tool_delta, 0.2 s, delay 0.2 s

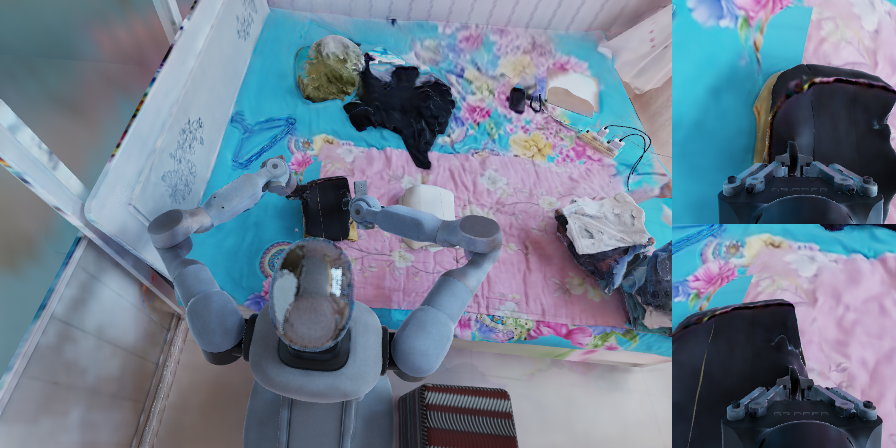R 75 1173 806, -11 77 63, 99 5 11, 10. L -94 1168 809, 30 91 29, 93 -34 11, 10. Camera 1273, 1 86 51, 100 -2 0

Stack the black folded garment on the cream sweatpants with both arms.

R506507492500500500490 L500509493499500500490
